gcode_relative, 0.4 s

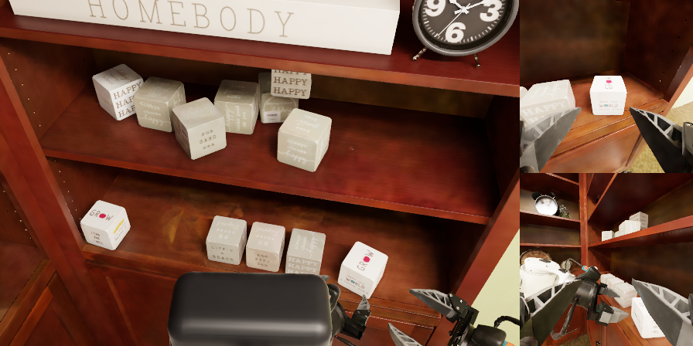R 279 -237 190, 58 81 9, 81 -58 0, 85. L 391 -167 72, 79 -50 -37, -53 -85 0, 84. Camera -112 -11 889, 72 2 -70, 3 -100 0

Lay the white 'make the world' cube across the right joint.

T2 G91 G1 X18.0 Y-12.9 Z-9.3 A0.0 B0.0 C0.0 S85.1
